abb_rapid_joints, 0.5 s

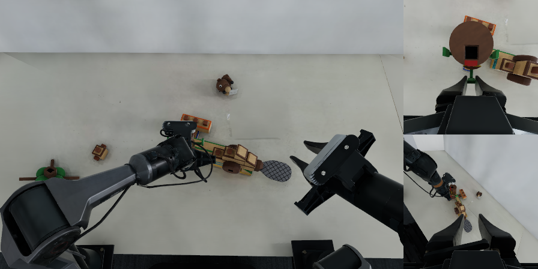R joints 28 44 -62 5 62 -25, 186 -180 365, 66 41 -63, 68 -68 27, 29. L joints -51 100 -63 16 47 -58, 263 53 109, 28 -1 -96, -3 -100 0, 15. Camera 2 2 849, 42 1 -91, 1 -100 0
T_ROB_R: MoveAbsJ [27.9,44.1,-62.3,4.7,61.7,-24.8], vmax, fine, tool0;
T_ROB_R: g_MoveTo 29.0;
T_ROB_L: MoveAbsJ [-51.3,99.9,-63.2,16.3,47.0,-58.4], vmax, fine, tool0;
T_ROB_L: g_MoveTo 15.2;

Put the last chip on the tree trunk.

T_ROB_R: g_MoveTo 29.3;
T_ROB_L: MoveAbsJ [-49.4,100.8,-65.0,13.9,48.0,-54.8], vmax, fine, tool0;
T_ROB_L: g_MoveTo 0.0;
